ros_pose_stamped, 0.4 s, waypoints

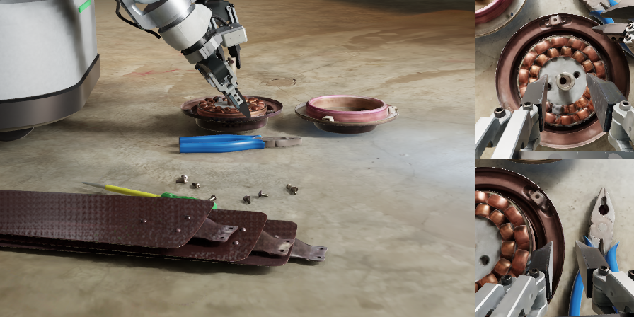R 329 -171 56, 56 15 -82, 25 -97 0, 22. L 311 -78 123, 31 -30 -90, -70 -71 0, 36. Camera 228 -1454 363, 7 95 -29, 100 -7 0
right_pose: {position: {x: 0.3292, y: -0.1708, z: 0.0557}, orientation: {x: -0.946, y: -0.119, z: -0.300, w: 0.040}}
right_gripper: {position: 0.0222}
left_pose: {position: {x: 0.3111, y: -0.0784, z: 0.1227}, orientation: {x: 0.902, y: -0.372, z: 0.205, w: 0.083}}
left_gripper: {position: 0.0361}

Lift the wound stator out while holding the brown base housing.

right_pose: {position: {x: 0.3286, y: -0.1716, z: 0.0494}, orientation: {x: -0.946, y: -0.119, z: -0.299, w: 0.039}}
right_gripper: {position: 0.0207}
left_pose: {position: {x: 0.3120, y: -0.0780, z: 0.1154}, orientation: {x: 0.901, y: -0.373, z: 0.204, w: 0.083}}
left_gripper: {position: 0.0284}
